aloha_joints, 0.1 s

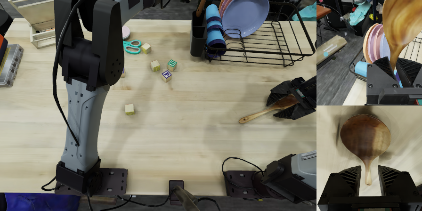R joints -33 110 70 -67 -12 34, 242 -357 23, -13 32 -94, -93 -37 0, 35. L joints -20 138 122 0 45 17, 580 -107 244, 39 -90 -19, -92 -38 -9, 14. Camera 20 56 526, 41 1 -91, 2 -100 0
[-0.353, 2.403, 2.125, -0.001, 0.792, 0.289, 0.16, -0.568, 1.918, 1.228, -1.171, -0.202, 0.598, 0.38]

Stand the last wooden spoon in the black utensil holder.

[-0.348, 2.575, 2.333, -0.242, 0.898, 0.449, 0.00, -0.554, 1.924, 1.201, -1.131, -0.204, 0.611, 0.36]
